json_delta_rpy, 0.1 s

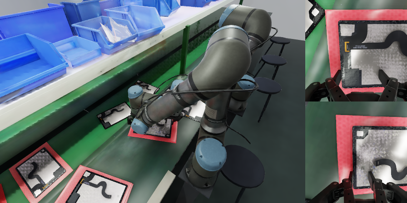R 293 131 22, 8 4 -100, 89 45 9, 39. L 414 279 9, -5 -2 -100, -89 -45 5, 88. Camera 18 680 790, 43 -58 -69, -80 -60 0

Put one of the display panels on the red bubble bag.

{"right": {"position": {"x": -1.4, "y": -1.3, "z": -1.3}, "grip": 0.44}, "left": {"position": {"x": 0.8, "y": 0.7, "z": 0.1}, "rotation": {"roll": 0.1, "pitch": -0.1, "yaw": 0.0}}}
